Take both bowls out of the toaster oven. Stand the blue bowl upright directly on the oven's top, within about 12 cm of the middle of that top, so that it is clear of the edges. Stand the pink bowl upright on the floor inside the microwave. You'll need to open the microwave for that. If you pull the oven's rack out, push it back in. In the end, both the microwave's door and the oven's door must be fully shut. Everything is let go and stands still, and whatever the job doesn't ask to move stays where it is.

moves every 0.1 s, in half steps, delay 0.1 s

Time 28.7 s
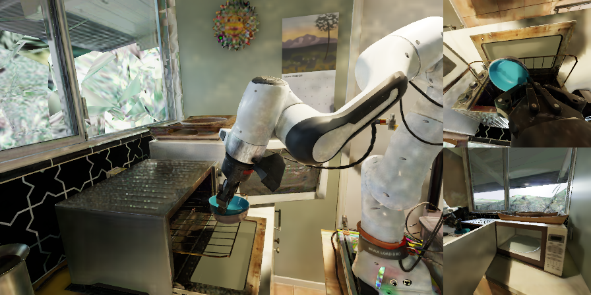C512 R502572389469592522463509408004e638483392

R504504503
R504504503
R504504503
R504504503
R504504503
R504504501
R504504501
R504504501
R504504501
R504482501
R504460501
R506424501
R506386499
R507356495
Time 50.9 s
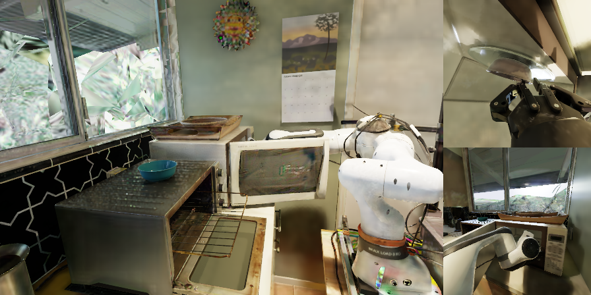C512 R508596536414548480535527410030e660550483

R500504502
hold
R504500501
R504500501
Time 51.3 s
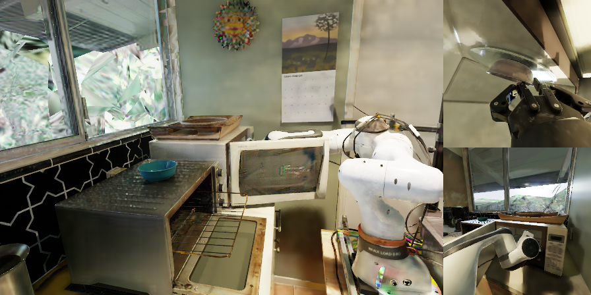C512 R507597536414548481536528411030e659550483

hold
hold
hold
hold
hold
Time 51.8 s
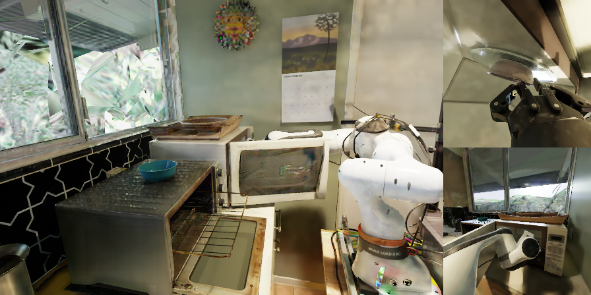C512 R507597537414548481535527411030e659550483

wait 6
R501500496
R501500496
R501500496
R501500496
hold
hold
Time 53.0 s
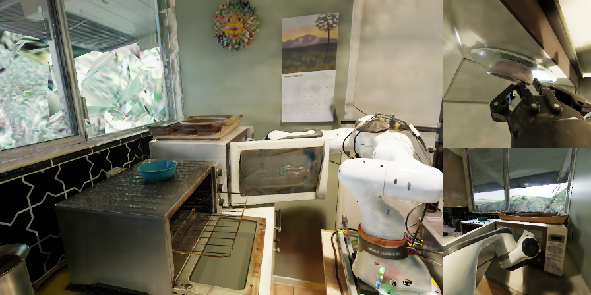C512 R508597537415549481535527410030e660549483

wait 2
R516480500
R528462502
R553442500
R572428494
R607420487
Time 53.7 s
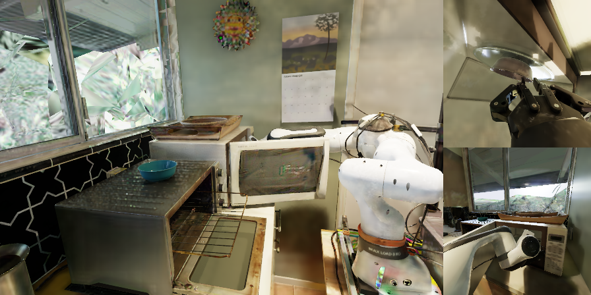C512 R512593538415549482534528410030e663548481

R634418479
R650412471496500499500
R655408466496502497500
R636390453494510487493
